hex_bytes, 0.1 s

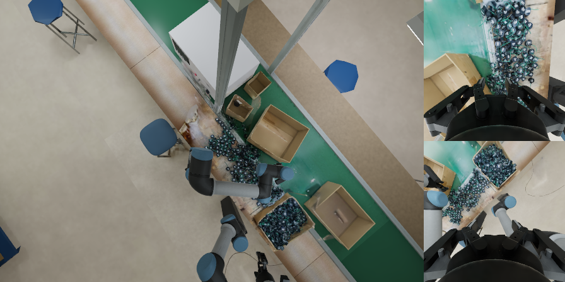R 218 830 -537, 0 100 0, -11 0 -99, 85. L 422 1238 -131, 0 100 0, -88 0 -48, 50. Camera 1510, 0 100 5, 100 0 0

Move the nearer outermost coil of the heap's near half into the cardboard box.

80080080080080080000362588B84D7FE7FE827680
